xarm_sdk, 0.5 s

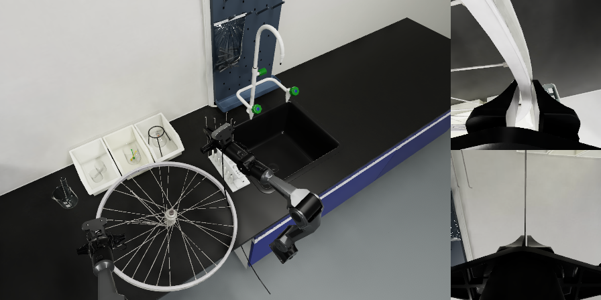R 449 -230 370, 99 16 1, -16 99 0, 3. L 377 304 133, 61 7 -79, 13 97 19, 14. Camera -236 142 1235, 51 -34 -79, -56 -83 0
right.set_servo_cartesian([449.4, -230.1, 370.5, -16.4, 89.1, -7.0])
right.set_gripper_position(32)
left.set_servo_cartesian([377.3, 303.9, 132.9, 166.7, 35.7, 164.6])
left.set_gripper_position(143)

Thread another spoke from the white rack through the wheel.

right.set_servo_cartesian([424.8, -152.3, 360.2, -182.4, 89.8, -162.9])
right.set_gripper_position(0)
left.set_servo_cartesian([377.3, 303.8, 133.1, 166.7, 35.7, 164.6])
left.set_gripper_position(91)
